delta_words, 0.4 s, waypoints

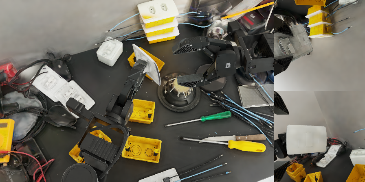R 90 634 343, -98 21 -6, 22 91 -35, 97. L 12 661 359, 42 0 91, 1 -100 -1, 45. Camera 865, 0 92 40, 100 0 0

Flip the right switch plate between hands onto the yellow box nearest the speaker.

R left 53 down 12 near 2 tipnear 1 open 1 L right 0 tipaway 0 close 21
